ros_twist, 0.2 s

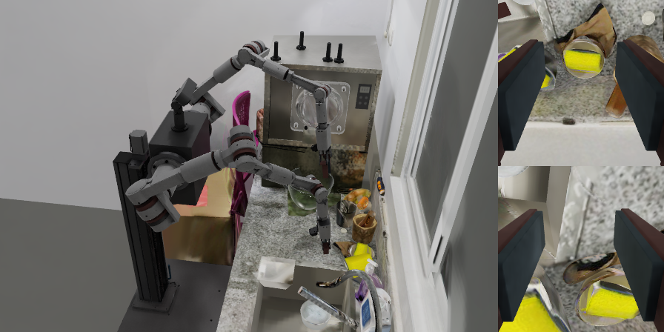R 652 -166 340, 12 22 -97, -21 96 19, 38. L 636 29 555, 18 -22 -96, 21 96 -19, 38. Base. Head 3 41. Camera 572 -1526 1631, -13 81 -56, 99 16 0

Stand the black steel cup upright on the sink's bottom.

right_twist: {linear: {x: 0.000, y: 0.000, z: 0.000}, angular: {x: 0.00, y: 0.00, z: 0.00}}
right_gripper: {position: 0.039}
left_twist: {linear: {x: -0.053, y: 0.254, z: 0.383}, angular: {x: 0.29, y: -0.37, z: 0.17}}
left_gripper: {position: 0.040}
cmd_vel: {linear: {x: 0.000, y: 0.000}, angular: {z: 0.00}}
head: {pan: 0.00, tilt: 0.00}
